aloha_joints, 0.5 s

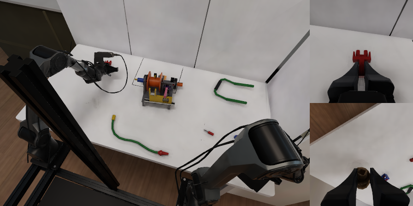R joints -66 97 -36 35 38 113, 165 -489 51, 31 12 -94, 42 87 25, 24. L joints -9 126 -60 -33 -37 18, 520 292 47, 85 17 -51, 20 -98 0, 10. Camera -159 -195 799, 55 16 -82, 29 -96 0
[-0.156, 2.207, -1.049, -0.574, -0.639, 0.308, 0.10, -1.144, 1.689, -0.631, 0.613, 0.656, 1.968, 0.24]

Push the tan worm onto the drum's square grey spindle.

[-0.157, 2.190, -1.084, -0.552, -0.531, 0.175, 0.00, -1.134, 1.522, -0.611, 0.526, 0.771, 2.042, 0.00]
